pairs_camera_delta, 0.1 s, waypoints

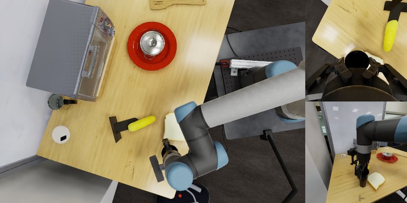R 77 231 795, 0 5 100, -34 -94 5, 85. Camera 921, 0 -5 -100

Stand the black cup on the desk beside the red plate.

position x=+0 y=+0 z=+0 rotation rx=+0.0 ry=+0.1 rz=+0.6 grip=-40
